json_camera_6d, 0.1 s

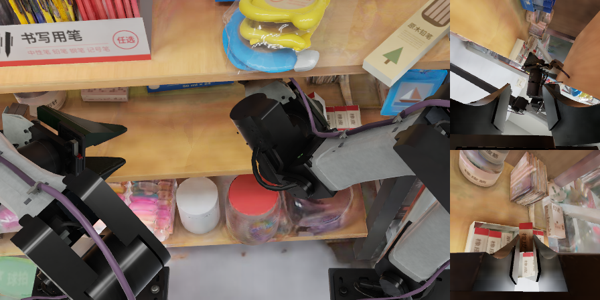R 143 -70 935, 24 -64 73, 76 -34 -55, 19. L -162 -7 819, 60 -37 71, 15 -82 -56, 53. Camera 853, -3 -51 -86
{"right": {"position": [0.143, -0.070, 0.935], "rotation": [-0.602, -0.692, -0.399, 0.760, -0.344, -0.552], "gripper": 0.019}, "left": {"position": [-0.162, -0.007, 0.819], "rotation": [-0.784, -0.442, 0.436, 0.150, -0.816, -0.558], "gripper": 0.053}}

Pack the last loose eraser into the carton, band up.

{"right": {"position": [0.149, -0.049, 0.944], "rotation": [-0.560, -0.715, -0.419, 0.794, -0.319, -0.517], "gripper": 0.007}, "left": {"position": [-0.162, -0.007, 0.819], "rotation": [-0.784, -0.442, 0.437, 0.149, -0.816, -0.558], "gripper": 0.054}}
